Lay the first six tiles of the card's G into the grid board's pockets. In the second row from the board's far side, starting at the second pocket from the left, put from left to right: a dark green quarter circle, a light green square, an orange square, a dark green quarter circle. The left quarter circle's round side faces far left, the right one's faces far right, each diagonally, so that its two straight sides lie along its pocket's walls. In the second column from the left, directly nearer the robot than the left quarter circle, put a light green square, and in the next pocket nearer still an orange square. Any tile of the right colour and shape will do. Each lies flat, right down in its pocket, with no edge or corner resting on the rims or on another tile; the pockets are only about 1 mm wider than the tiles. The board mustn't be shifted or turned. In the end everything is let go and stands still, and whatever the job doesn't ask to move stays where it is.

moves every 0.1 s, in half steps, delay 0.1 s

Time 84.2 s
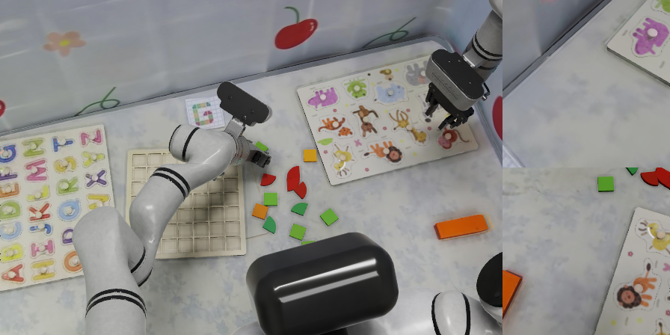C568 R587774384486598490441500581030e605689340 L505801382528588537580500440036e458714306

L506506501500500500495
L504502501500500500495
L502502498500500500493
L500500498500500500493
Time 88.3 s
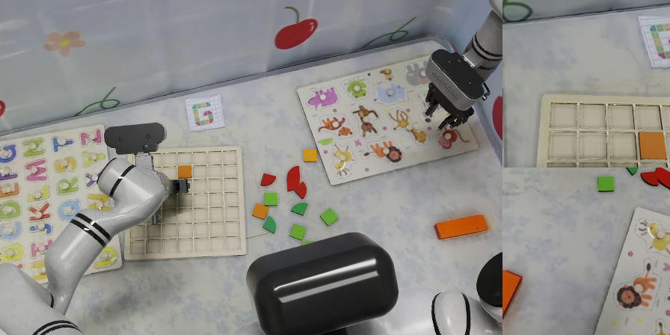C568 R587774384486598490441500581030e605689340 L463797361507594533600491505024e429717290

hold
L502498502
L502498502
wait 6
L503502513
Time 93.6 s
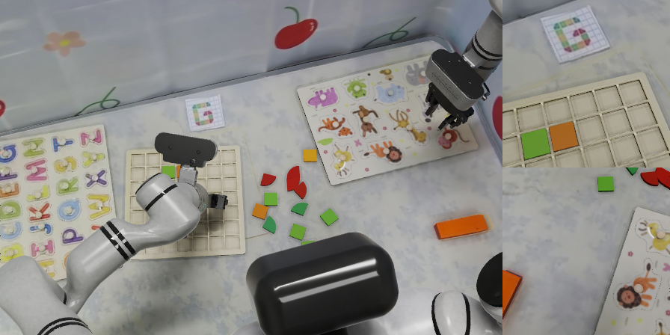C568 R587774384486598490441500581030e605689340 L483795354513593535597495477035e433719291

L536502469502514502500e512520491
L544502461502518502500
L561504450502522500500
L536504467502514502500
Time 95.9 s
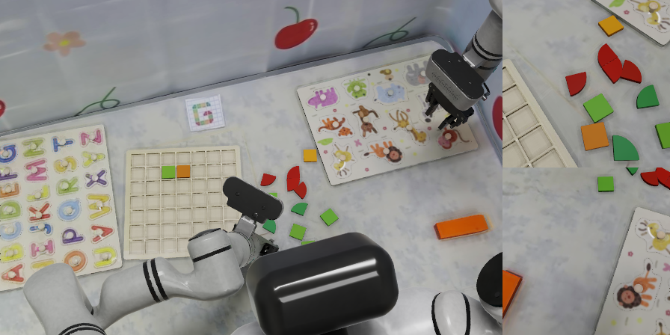C568 R587774384486598490441500581030e605689340 L506796335521591535586500449035e440725290

L519514527
L517512522500498500500
L514510518
L511506513
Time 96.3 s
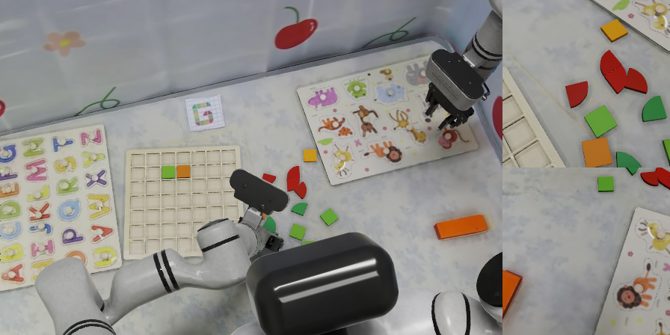C568 R587774384486598490441500581030e605689340 L509799339520592534586500449035e443725292

L508508512e501488515
L506510510e500486516
L504510509
L504508509
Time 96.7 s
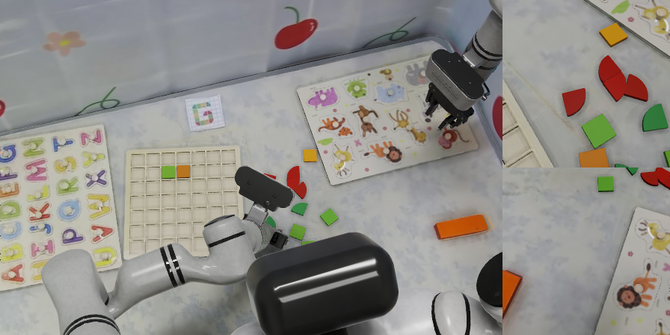C568 R587774384486598490441500581030e605689340 L510800341521592535586500449035e445724294

L505510505
L503512503
L502508502500500500495e496492507
L500504502502500500495e496492507
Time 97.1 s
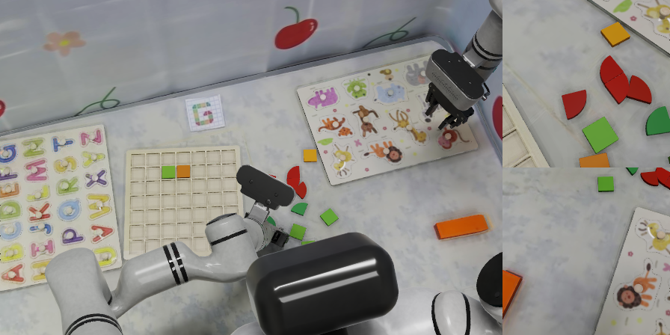C568 R587774384486598490441500581030e605689340 L511802342521592535586500449035e445724294

L498500502500502500493
L498500500500500500493
L500500502500500500493
L500500502500500500493
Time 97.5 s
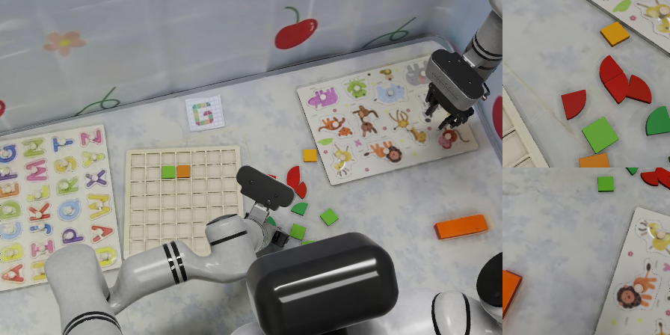C568 R587774384486598490441500581030e605689340 L511802342521591535586500449026e445723295

L500500500500500500493
L500500500500500500493
L500500500500500500495
L500500500500500500506
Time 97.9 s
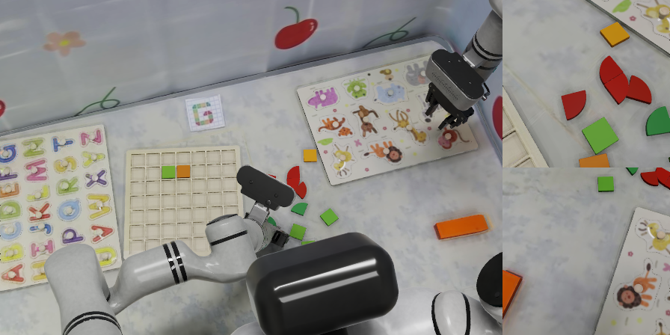C568 R587774384486598490441500581030e605689340 L511802342521591535586500449024e445723295

hold
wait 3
L498488502
L496474501500498500500
L470468516498484502500
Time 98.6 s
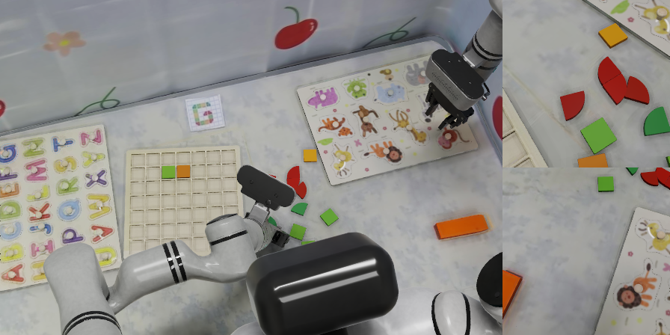C568 R587774384486598490441500581030e605689340 L511801342521591535586500449024e445722296

L445472526493470505500
L431484534490466506500
L431494532491468504500
L448500523493476503500
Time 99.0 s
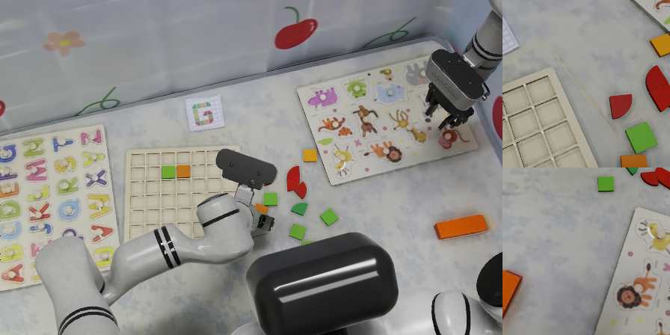C568 R587774384486598490441500581030e605689340 L501796347512593534594500466024e444720298

L448500523493476503500
L441500526491472502500
L445500524493476503500
L456502521496480501500
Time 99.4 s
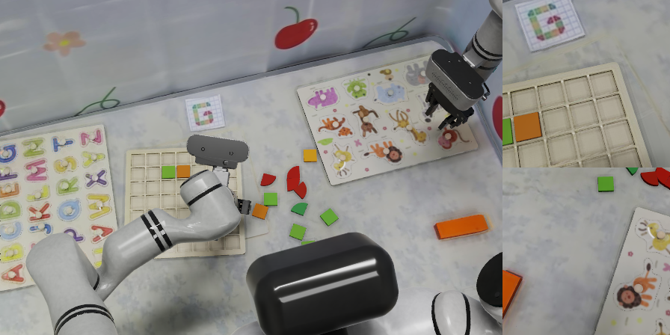C568 R587774384486598490441500581030e605689340 L490796352505595530599500484024e442718298

L463502520496480501500
L463500520496480501500
L472500516496486499500
L479500512496490499500
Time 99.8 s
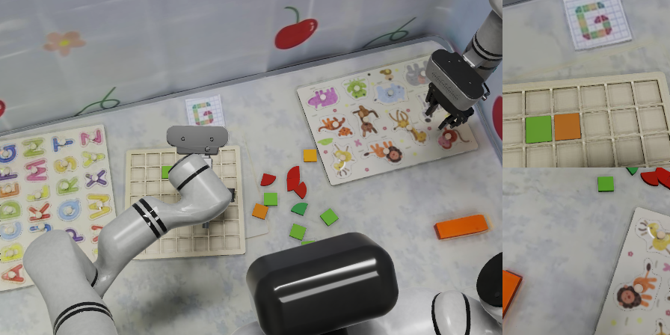C568 R587774384486598490441500581030e605689340 L483797356501596528600500497024e442717300

L487500513498494500500
L491502514500496500500
L493504513500496500500
L495502513
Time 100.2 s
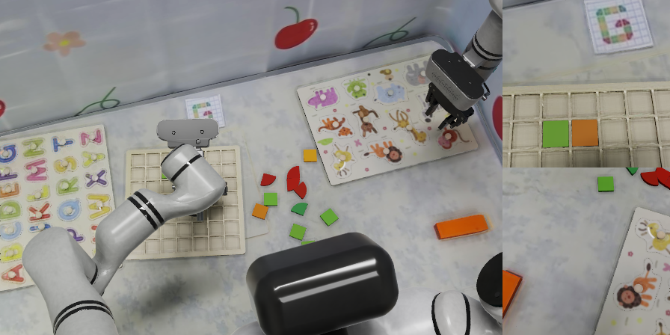C568 R587774384486598490441500581030e605689340 L480797358499596527600500502024e442716300

L497502514498496500500
L495502513
L500502508
L502500502
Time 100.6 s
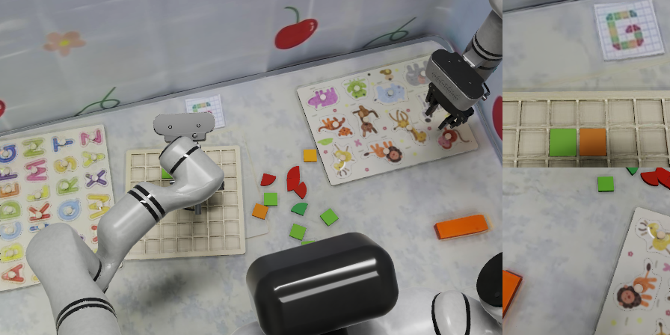C568 R587774384486598490441500581030e605689340 L478797361499597526600500504024e444715302

hold
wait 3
L499504514
L496508526500498500500
L498504520
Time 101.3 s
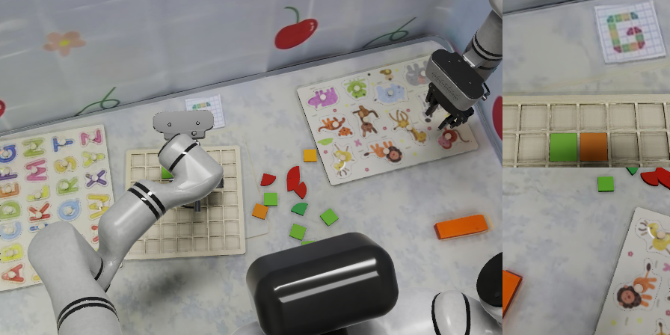C568 R587774384486598490441500581030e605689340 L478798363499597526600500504024e445715302

L502504517
L499506520
L502504519
L503504515
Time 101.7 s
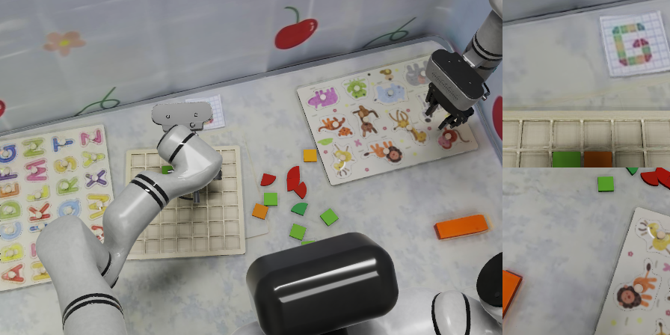C568 R587774384486598490441500581030e605689340 L477799367498597526600500505024e447714304

L501504513
L500504510
L500504508
L501506506
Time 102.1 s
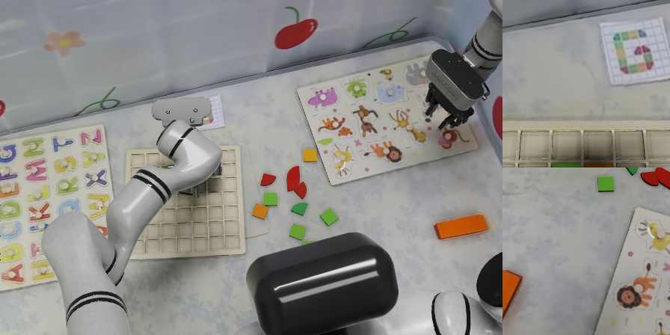C568 R587774384486598490441500581030e605689340 L477800369498597526600500505024e449713305

L501504506
L499504504
L499502504
L497502503
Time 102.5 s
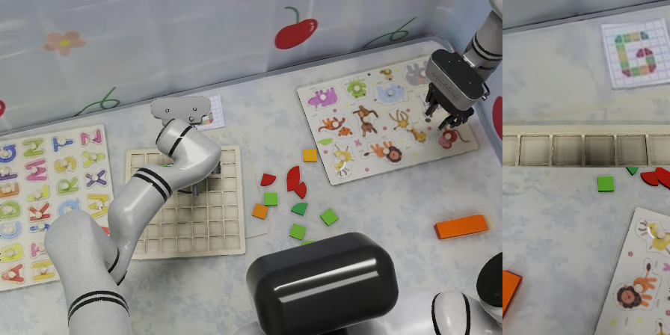C568 R587774384486598490441500581030e605689340 L477801370499597526600500505024e450713305

hold
Le497490505
Le497492505
hold
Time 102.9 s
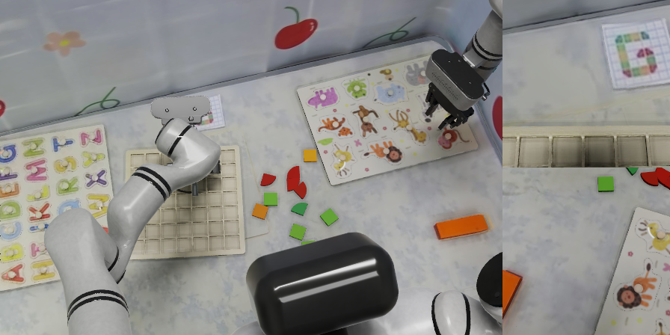C568 R587774384486598490441500581030e605689340 L476801370499597526600500504024e449712306

hold
hold
hold
L500498502
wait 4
L498500502500500500514
L498500500500500500507
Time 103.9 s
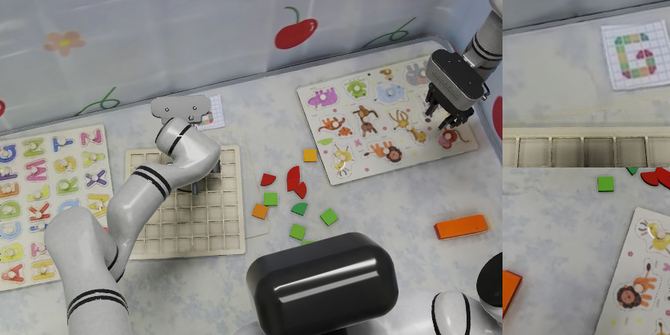C568 R587774384486598490441500581030e605689340 L476801370499597526600500505025e449712306

L500500500
hold
hold
hold
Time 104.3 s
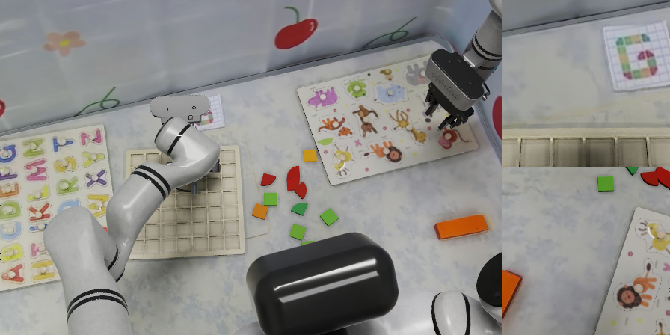C568 R587774384486598490441500581030e605689340 L476801370499597526600500505031e449712306

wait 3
L502490498500500500505
L502478498500500500505
L522472486502506500500
L541472474504514499500
L554486463506518499500
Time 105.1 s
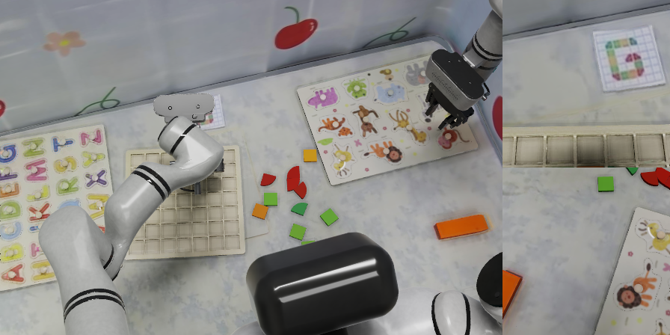C568 R587774384486598490441500581030e605689340 L480796369500596527600499502035e448711306

L552496461506516501500
L554500463504516501500
L555502463506518499500
L558502462506518499500
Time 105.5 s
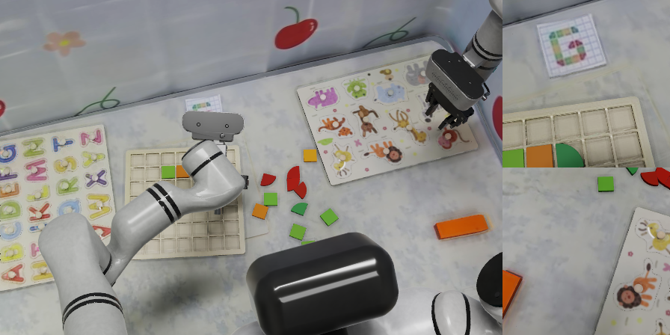C568 R587774384486598490441500581030e605689340 L491795361504595531599499490035e447714304

L561502458506518499500
L560500460506518499500
L561502458506518499500
L558502462504516499500
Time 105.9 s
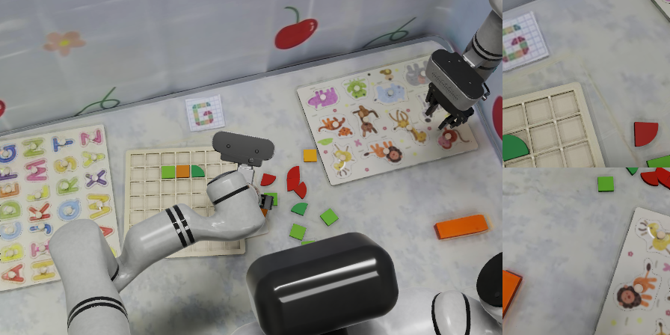C568 R587774384486598490441500581030e605689340 L503795354509593535597500477035e449717302

L536502475502510500500e513496507
L529500480504508501500e510490510
L533496483504510499500
L537498482504510499500
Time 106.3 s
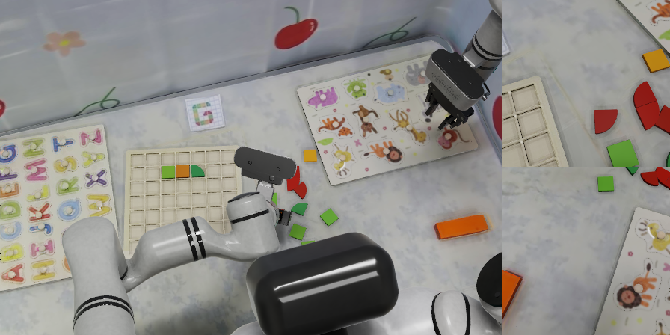C568 R587774384486598490441500581030e605689340 L511796348511593536595500470035e452717303

L530498484504508499500
L524498485502508498500
L514498491e504486511
L514500493502504500500e505484513
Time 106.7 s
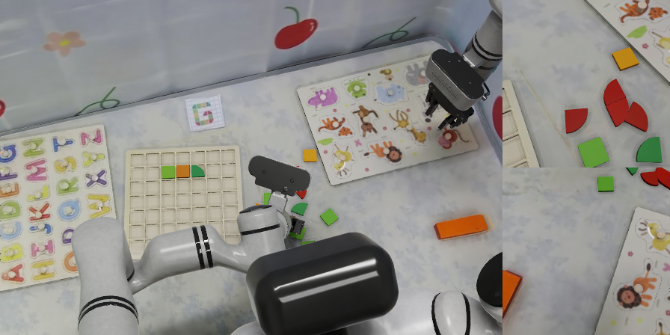C568 R587774384486598490441500581030e605689340 L516796345514592537594500465035e454717303

L516498493502506500500
L514498491
L516498491502504498500
L512498492
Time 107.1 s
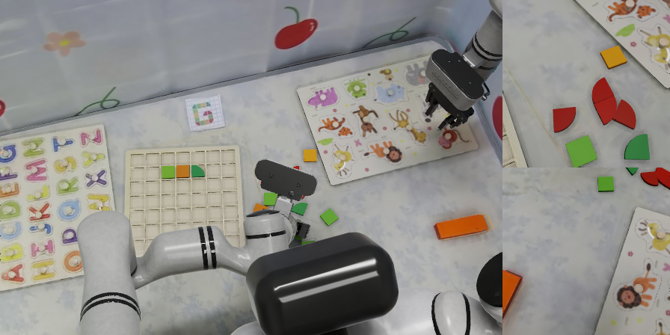C568 R587774384486598490441500581030e605689340 L519796343515592537593500463035e455716305

L507500495e502486511
Le500486510
L499498504
hold
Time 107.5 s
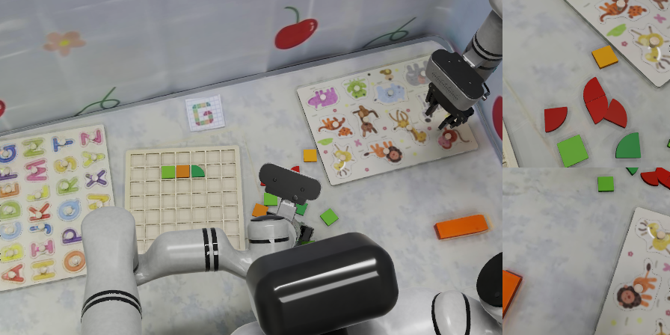C568 R587774384486598490441500581030e605689340 L520796342516591538592500462035e456714306

hold
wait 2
L506504512
L511508523
L517512526
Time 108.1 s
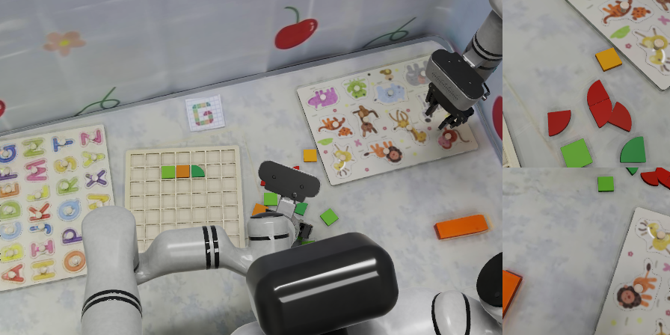C568 R587774384486598490441500581030e605689340 L520796345515591538593500462035e456714306

L517512522
L514510520e518484512
L512506511e511480513
L506506510
